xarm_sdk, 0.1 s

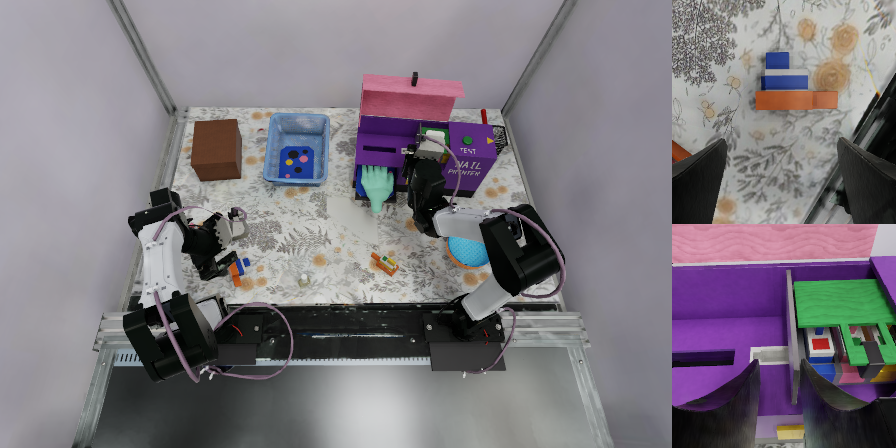R 433 -199 179, 99 -13 -5, -13 -99 0, 27. L 158 308 99, 21 -45 -87, -91 -41 -1, 82. Camera -193 41 940, 47 -2 -88, -1 -100 2
right.set_servo_cartesian([432.5, -199.4, 178.9, -179.0, -87.3, -8.2])
right.set_gripper_position(247)
left.set_servo_cartesian([158.0, 308.0, 99.4, -179.4, -29.9, -66.4])
left.set_gripper_position(756)

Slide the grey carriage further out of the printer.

right.set_servo_cartesian([426.9, -159.7, 170.2, -181.5, -85.8, -4.3])
right.set_gripper_position(236)
left.set_servo_cartesian([158.0, 307.9, 99.4, -179.4, -29.9, -66.4])
left.set_gripper_position(744)
